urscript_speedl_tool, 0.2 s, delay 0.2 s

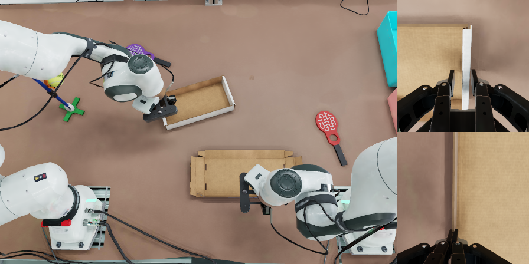R 187 998 91, 0 100 0, 1 0 100, 4. L -191 1001 439, 2 100 0, -95 2 -30, 28. Camera 1036, -4 94 33, 100 4 0

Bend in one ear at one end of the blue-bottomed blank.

speedl(in_tool([0.000, 0.000, 0.000, 0.00, 0.00, 0.00]), a=5) # right
rq_move(255) # right
speedl(in_tool([0.121, 0.001, -0.140, 0.01, 0.02, 0.01]), a=5) # left
rq_move(173) # left
